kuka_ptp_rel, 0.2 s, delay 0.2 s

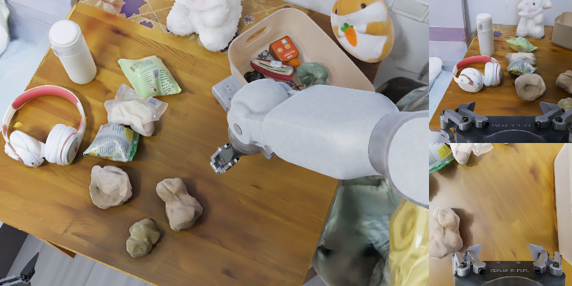R joints -130 -86 61 89 146 -34 8, 501 -41 135, 11 9 -99, 61 -79 0, 77. L joints 128 -72 -75 -136 -28 31 30, 302 347 188, 79 -20 -58, -24 -97 0, 102. Camera 148 -17 1156, 35 2 -94, 5 -100 0

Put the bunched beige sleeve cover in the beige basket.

R: PTP_REL {A1 -2.20, A2 -1.80, A3 3.42, A4 -0.01, A5 5.49, A6 1.60, A7 7.39}
R: GRIP(82.3)
L: GRIP(101.8)
